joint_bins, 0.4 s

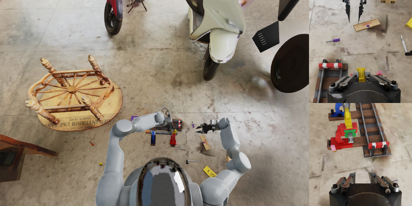R joints -21 46 -17 42 5 14 -69, 503 -348 151, 10 56 -82, 99 -17 0, 31. L joints -13 -85 91 -53 -60 14 34, 494 -148 180, -4 -51 -86, -100 5 2, 12. Camera 46 17 1541, 47 1 -88, 0 -100 -1

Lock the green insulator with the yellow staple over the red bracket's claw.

128 128 128 128 128 128 128 83 138 128 116 135 144 129 132 0
